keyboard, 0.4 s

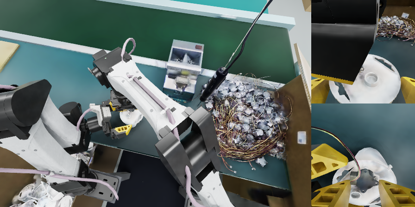R -96 516 215, 1 100 -1, 99 -1 12, 34. L -117 536 191, 94 8 32, 33 -2 -94, 86. Camera 596, 0 91 41, 100 1 0

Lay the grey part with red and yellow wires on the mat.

R> d2 r25 w22 i4 j3 x4 L> x7
